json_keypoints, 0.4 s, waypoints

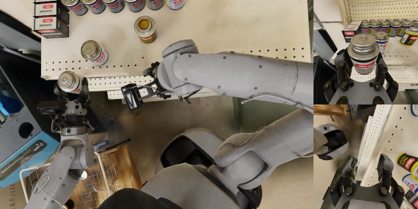R 339 -225 54, 28 27 -92, 90 -40 16, 68. L 537 -43 69, 75 -66 -1, -66 -75 -3, 67. Camera 204 -217 715, 13 5 -99, -70 -70 -13
{"right": {"points": [305.5, -257.7, 164.9, 299.4, -207.8, 47.4, 378.7, -243.1, 61.2]}, "left": {"points": [446.8, 35.6, 70.1, 508.4, -76.2, 67.8, 565.8, -10.6, 70.1]}}

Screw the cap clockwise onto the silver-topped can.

{"right": {"points": [317.7, -137.7, 144.0, 300.3, -118.1, 19.0, 385.5, -128.4, 36.1]}, "left": {"points": [327.6, 18.3, -35.8, 395.1, -83.7, -34.3, 428.0, -51.1, -28.6]}}
